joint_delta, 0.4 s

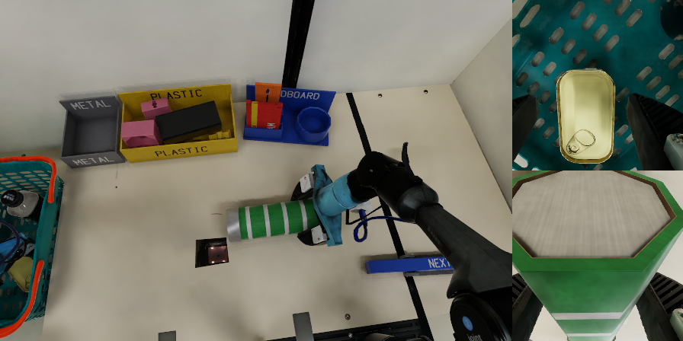R joints 2 96 -54 31 54 74, 286 -175 43, 2 41 -91, -100 1 -1, 69. L joints 37 115 -56 3 26 -6, 279 515 -70, 12 13 -98, 66 -75 -2, 74. Camera 114 -36 706, 41 -7 -91, -13 -99 2

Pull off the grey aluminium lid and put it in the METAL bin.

R505446494494505528461 L503494506498500503501
